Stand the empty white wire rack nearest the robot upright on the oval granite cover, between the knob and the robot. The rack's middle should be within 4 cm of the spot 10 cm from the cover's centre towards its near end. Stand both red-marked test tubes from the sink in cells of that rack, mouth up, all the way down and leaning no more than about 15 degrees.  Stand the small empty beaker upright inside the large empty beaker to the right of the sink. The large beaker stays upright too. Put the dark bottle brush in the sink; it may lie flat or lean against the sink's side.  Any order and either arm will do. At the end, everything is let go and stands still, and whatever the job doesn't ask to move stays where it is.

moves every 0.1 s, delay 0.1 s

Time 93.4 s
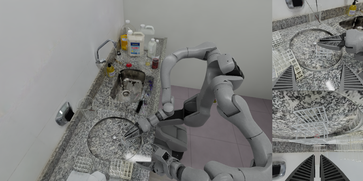C549 R483727343415529455547500412013e560666459 L513712315442564551567500575118e645658284

R501507500
R502505499e503511504
R502503498e502510504
R501505502
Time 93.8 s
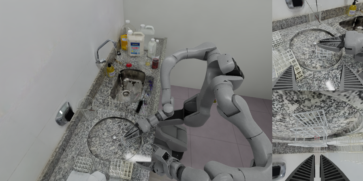C549 R483728343415529455547500412013e561669459 L513712315442564551567500575118e645658284

R501503501
R501502501
R501502500
R501502500
R501502500
R501502500
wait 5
R501502500500499500515
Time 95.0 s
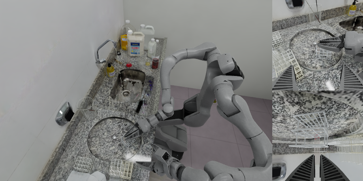C549 R483729343415529455546500411013e561670460 L513712315442564551567500575118e645658284

R501502500500499500515
R501500500500500500510
R500499499
hold
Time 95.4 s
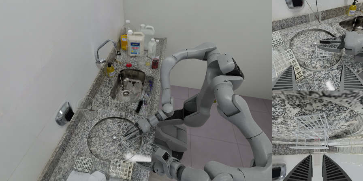C549 R484730343416530455547500412026e561670460 L513712315442564551567500575118e645658284

hold
hold
R505477503
R512455506
R507465506
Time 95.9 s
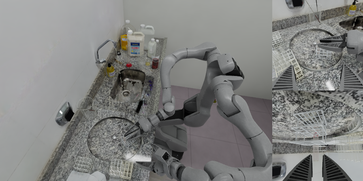C549 R486724343416530455547499412026e560668461 L513712315442564551567500575118e645658284

R499488504e498495507
R498499503e501504504
hold
hold
